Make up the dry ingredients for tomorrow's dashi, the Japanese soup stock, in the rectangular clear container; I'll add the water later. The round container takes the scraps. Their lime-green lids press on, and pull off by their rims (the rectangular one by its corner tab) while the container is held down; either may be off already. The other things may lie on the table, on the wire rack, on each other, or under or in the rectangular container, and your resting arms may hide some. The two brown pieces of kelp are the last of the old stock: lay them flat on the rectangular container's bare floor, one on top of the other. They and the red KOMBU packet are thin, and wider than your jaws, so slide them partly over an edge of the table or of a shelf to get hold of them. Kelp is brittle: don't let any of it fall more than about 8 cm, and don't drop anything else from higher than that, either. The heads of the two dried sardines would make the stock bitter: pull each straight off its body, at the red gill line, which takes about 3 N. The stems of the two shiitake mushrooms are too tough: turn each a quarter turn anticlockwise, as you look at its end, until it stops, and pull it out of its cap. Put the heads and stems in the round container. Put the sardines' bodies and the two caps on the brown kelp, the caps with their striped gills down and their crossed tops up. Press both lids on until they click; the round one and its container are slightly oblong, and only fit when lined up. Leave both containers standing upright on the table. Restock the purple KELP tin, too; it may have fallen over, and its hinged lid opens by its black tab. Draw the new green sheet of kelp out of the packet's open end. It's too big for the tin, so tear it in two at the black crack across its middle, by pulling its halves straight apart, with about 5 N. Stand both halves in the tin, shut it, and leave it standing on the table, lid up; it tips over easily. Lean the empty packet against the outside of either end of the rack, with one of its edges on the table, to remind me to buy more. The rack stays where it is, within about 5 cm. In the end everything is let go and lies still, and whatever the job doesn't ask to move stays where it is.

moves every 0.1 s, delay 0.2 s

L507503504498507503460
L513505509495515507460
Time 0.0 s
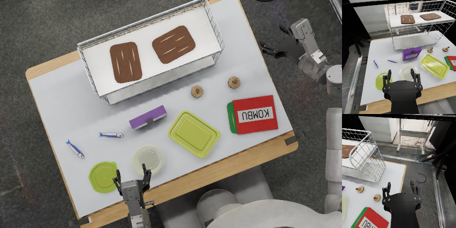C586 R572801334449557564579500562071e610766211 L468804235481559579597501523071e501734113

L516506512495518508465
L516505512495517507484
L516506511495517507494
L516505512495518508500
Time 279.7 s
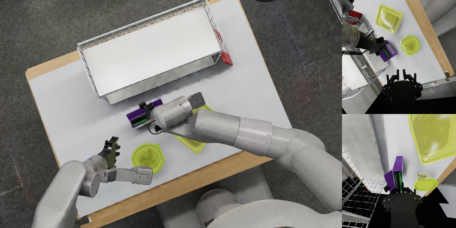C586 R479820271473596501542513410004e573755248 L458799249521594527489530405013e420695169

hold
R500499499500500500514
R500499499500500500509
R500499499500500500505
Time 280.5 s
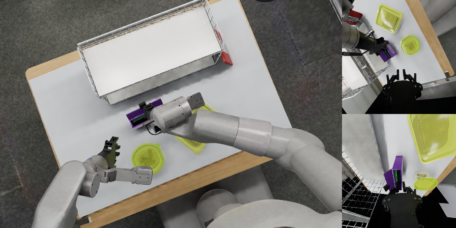C586 R479819271473596501542513410013e573754248 L458799249521594527489530405013e420695169

R500483501
R500479503
R500480502
R500488502
R500496502
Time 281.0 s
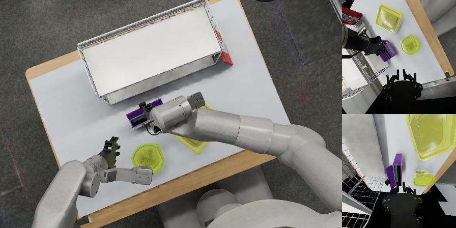C586 R478813270473596501542512410013e573753250 L458799249521594527489530405013e420695169

R501500502
hold
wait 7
R501487507502501501495 L501506504499498494539
R501474514503502502495 L502512508498495487539
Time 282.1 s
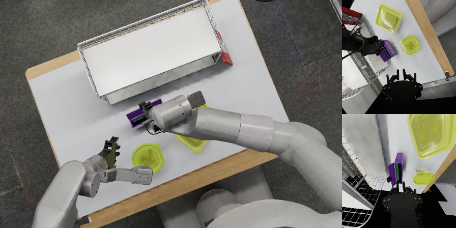C586 R478811271473596501542513410013e573752252 L458799249521594527489530405013e420695169

R500473514503501503495 L500512508498496489528
R500487523503502503495 L500512508498496490509
R502498533504503503500e505495509 L503513510499495487500
R503501530503502502500e505496507 L501513508499495489500
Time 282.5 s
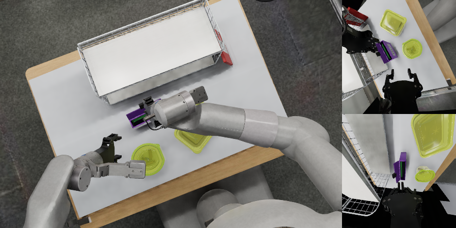C586 R479804275471596504540516410004e574751255 L458803251532591526497528404050e420696172

R503514523503502502500 L501513507498495489500
R500527517503502502500 L502513510498495487500
R502529507501502501500 L501513509498496490500
R500514500 L501515509498495488500
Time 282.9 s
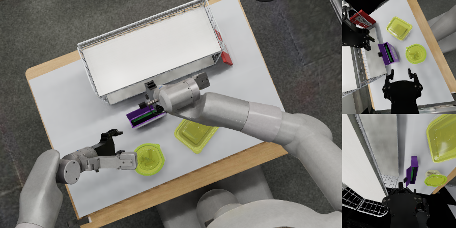C586 R479806288467594512536524410000e576751256 L460808255548583527511525404051e420700178

R498504496 L503516511497493483500
R497500497 L502520511496493483500
R498500497 L502521511497493483500e513536520
R498500497 L503519510498494484500e515538517
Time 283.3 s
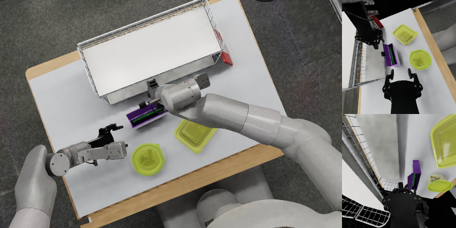C586 R480811290467594513535525410000e576752254 L460813259562572530524518405051e423708186

R498500497 L502518508498495487500
R499500498 L502514507498496490500
R498500497 L501509504499497495500
R498500497 L502507503499498496500
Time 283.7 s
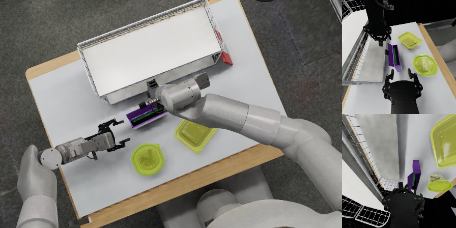C586 R480812290467594513535525410000e576752254 L461819264574558533535509407051e428721194

R499500498 L502505505499498494500
R498500497 L503506504499498494500
R498500497 L502507504500497495500
R499500498 L501506504500498495500
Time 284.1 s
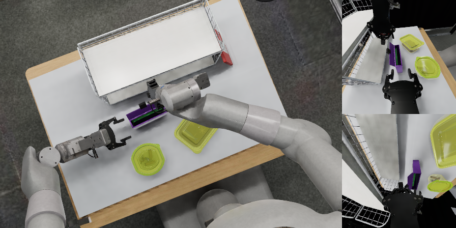C586 R480811290467594513535525410000e576752254 L462821265577553535539504408051e432727197

R499500497 L502506504499498495500
R498500497 L502505504499498496500
R498500498 L502503502
R499500498 L501502501
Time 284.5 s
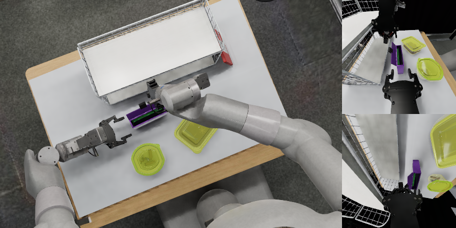C586 R480811290467594513535525410000e576752254 L462823266580548537542500409051e437734199

R499500498
R498500498
R498500498
R498500498
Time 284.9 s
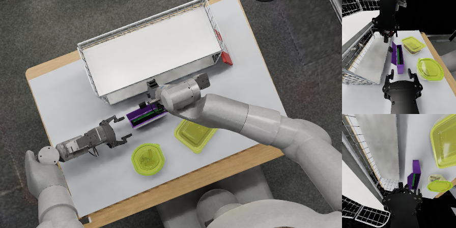C586 R480812290467594513535525410000e576752254 L462824267580547537542499409051e439736200

R498500498
R498500498
R499500498
hold
hold
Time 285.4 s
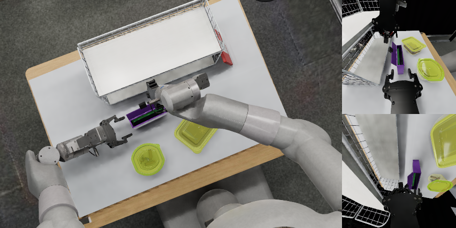C586 R480812289467593513535525410000e576752253 L462824267580547537542500409051e439736200

hold
L507504504
L513507506
L512506504
L509506502
L508506503
L508506503500501500500
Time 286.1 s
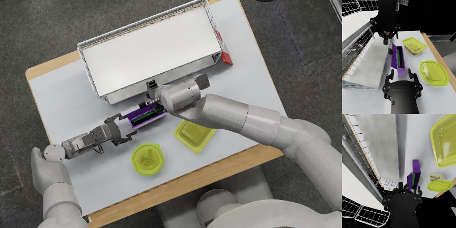C586 R480812289467593513535525410000e576753253 L465825269580546537542500409051e440737201

L506505502
L505503502
L504503502
L505504502
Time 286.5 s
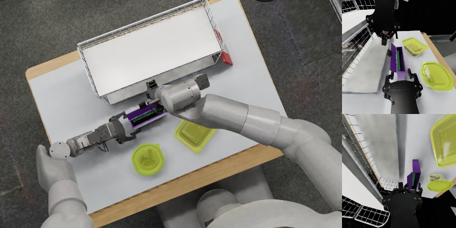C586 R480812289467593513535525410000e576753253 L469828270581546537542500409051e443739203

L505504502
L504503501
L502502500500500500460
L501501499499501500460
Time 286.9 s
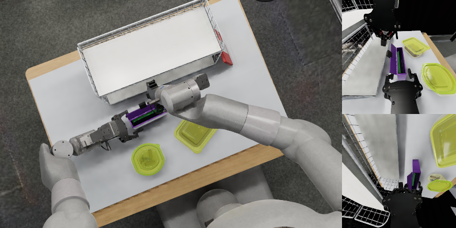C586 R480812289467593513535525410000e576753253 L471829271581546537542500409051e444740203

L500501500499500500460
L500500501500500500473
L500500501500500501473
L500500501500500501473
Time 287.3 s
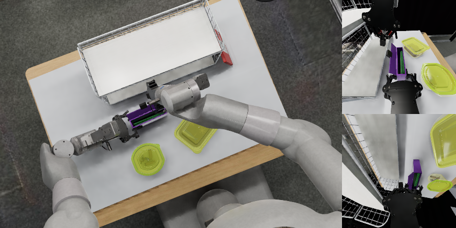C586 R480812289467593513535525410000e576753253 L471829271581546536541500409028e445740204

hold
L498500499
L498500499
hold
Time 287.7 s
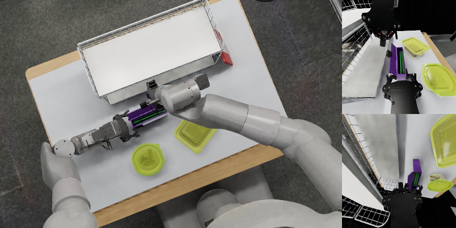C586 R480812289467593513535525410000e576753253 L471829271581547536541500409028e444740204

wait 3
R501511499
R501521497
R506518488
R509507482499501500500
R510504483
R510507484
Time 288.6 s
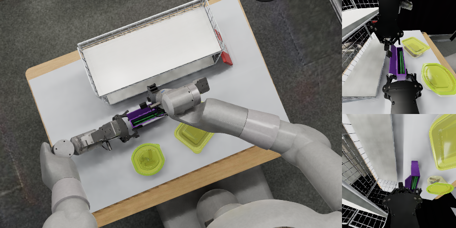C586 R480816286466593513534525409000e577755250 L471829271581547536541500409028e444739204

R510505484
R510502484e509507490
R507507489e505506490
R504512494
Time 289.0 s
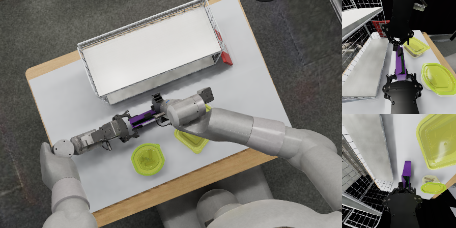C586 R483817280466593513533525409000e581757248 L471829271581547536541500409028e444739204

R503509499
R501504500
R501479500
R501457500
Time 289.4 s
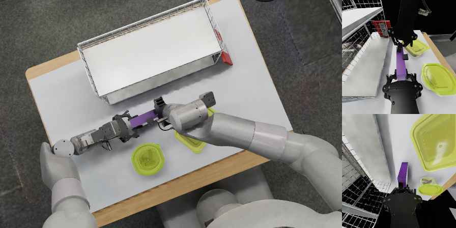C586 R485820278466593513534525409000e582759245 L471829271581547536541500409028e444739204

R499466506
R499488507
R502500503
R502500503
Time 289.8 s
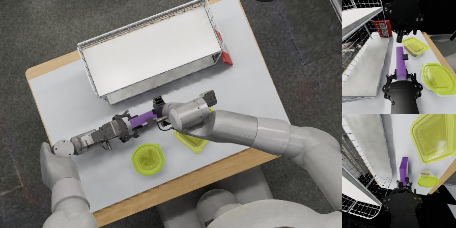C586 R484809277466593512534524409000e583757249 L471829271581547536541500409028e444739204

R502500503
R502501503
R501500503
R501500502
R501500502
R501500502
R501500503
R501500503
R501501502
R501501502
R501501502
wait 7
R500491500500500500540 L500500500500500500525
R500482500500500500540 L500500500500500500525
R499478500501500500540 L489493495500500499522
R499480500501500500540 L479488491500500499506
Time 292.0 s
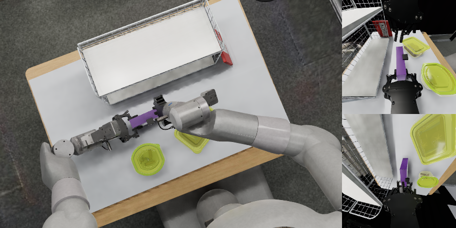C586 R485807277467594512534524409019e583756251 L471829271581547536541500409038e444739203

R499486500500500500529 L478488494
R499493501500500500515e502493510 L487486497
R500498500e503495508 L494484498
R501498501 L494485498
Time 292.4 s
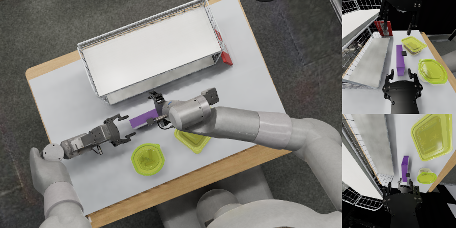C586 R485801277467594513534524409068e583754254 L464825268581547536541499409052e441737201

L496488499
L497490499
R499500498 L498492499
L498493499
